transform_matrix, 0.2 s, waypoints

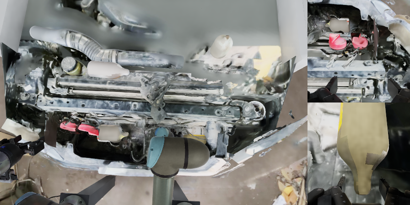R 407 -268 68, -10 -37 -92, -99 -1 11, 63. L 367 358 709, 47 -1 -88, 1 100 0, 88. Camera 357 -122 1530, 21 2 -98, 6 -100 0
right matrix: 0.052 -0.994 -0.098 0.407 -0.929 -0.012 -0.371 -0.268 0.368 0.110 -0.924 0.068; gripper: 0.063
left matrix: -0.884 0.015 0.467 0.367 0.011 1.000 -0.011 0.358 -0.467 -0.005 -0.884 0.709; gripper: 0.088

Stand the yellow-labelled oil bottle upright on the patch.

right matrix: 0.051 -0.994 -0.097 0.408 -0.929 -0.012 -0.370 -0.268 0.367 0.109 -0.924 0.070
